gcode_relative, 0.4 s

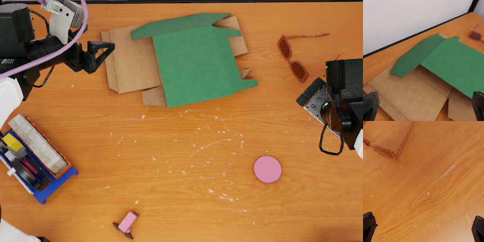R 332 -320 129, 49 -21 -85, -64 -74 -19, 94. L 471 195 210, 62 -65 -44, -66 -74 14, 91. Camera -7 -6 850, 40 2 -92, 0 -100 -2

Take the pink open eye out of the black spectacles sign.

T1 G91 G1 X-29.4 Y32.2 Z-17.3 A3.5 B9.0 C1.4 S93.6
T2 G91 G1 X-46.5 Y39.5 Z-4.6 A7.2 B5.9 C-0.3 S79.7
